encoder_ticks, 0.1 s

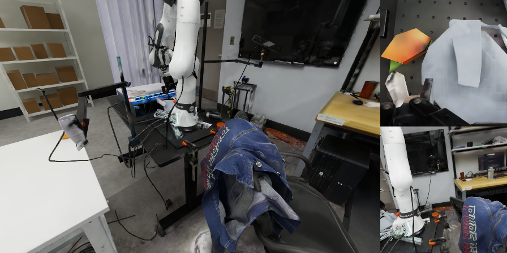R joints -146 -5 -45 -156 -17 128 -1, -83 -271 127, -11 43 -90, 99 9 -8, 87. Camera 512 746 529, -51 -70 -49, -81 59 0
390,1989,1534,269,1852,3500,2037,87

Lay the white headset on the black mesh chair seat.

389,1984,1530,259,1864,3509,2021,88
